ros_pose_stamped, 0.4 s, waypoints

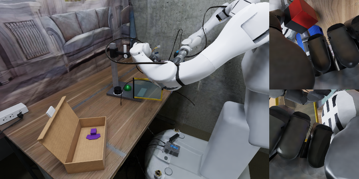R 385 -102 125, 78 35 -51, 38 -92 -7, 69, tips -52 -122 237, -52 -209 237, -13 -141 136, 7 -140 130, 21 -146 122. L 421 -85 143, -13 -6 -99, 40 -92 0, 27, tips -59 152 218, -60 189 219, -25 149 130, -6 151 126, 10 156 118. Camera 98 807 546, 44 -74 -51, -86 -51 0
right_pose: {position: {x: 0.3850, y: -0.1018, z: 0.1255}, orientation: {x: -0.856, y: -0.151, z: -0.478, w: 0.123}}
right_gripper: {position: 0.0688}
right_thumb: {thumb_x: -0.0517, thumb_y: -0.1222, thumb_z: 0.2367}
right_index: {index_x: -0.0515, index_y: -0.2093, index_z: 0.2368}
right_middle: {middle_x: -0.0134, middle_y: -0.1405, middle_z: 0.1362}
right_ring: {ring_x: 0.0068, ring_y: -0.1401, ring_z: 0.1303}
right_little: {little_x: 0.0207, little_y: -0.1463, little_z: 0.1220}
left_pose: {position: {x: 0.4215, y: -0.0847, z: 0.1429}, orientation: {x: 0.976, y: 0.205, z: -0.072, w: 0.015}}
left_gripper: {position: 0.0272}
left_thumb: {thumb_x: -0.0592, thumb_y: 0.1519, thumb_z: 0.2185}
left_index: {index_x: -0.0596, index_y: 0.1887, index_z: 0.2192}
left_middle: {middle_x: -0.0249, middle_y: 0.1492, middle_z: 0.1304}
left_ring: {ring_x: -0.0057, ring_y: 0.1507, ring_z: 0.1256}
left_little: {little_x: 0.0102, little_y: 0.1562, little_z: 0.1183}

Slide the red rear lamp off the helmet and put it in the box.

right_pose: {position: {x: 0.3779, y: -0.1045, z: 0.1242}, orientation: {x: -0.862, y: -0.154, z: -0.469, w: 0.117}}
right_gripper: {position: 0.0620}
right_thumb: {thumb_x: -0.0519, thumb_y: -0.1216, thumb_z: 0.2367}
right_index: {index_x: -0.0515, index_y: -0.2092, index_z: 0.2368}
left_pose: {position: {x: 0.4190, y: -0.0833, z: 0.1556}, orientation: {x: 0.977, y: 0.203, z: -0.070, w: 0.009}}
left_gripper: {position: 0.0209}
left_thumb: {thumb_x: -0.0597, thumb_y: 0.1511, thumb_z: 0.2187}
left_index: {index_x: -0.0598, index_y: 0.1893, index_z: 0.2193}
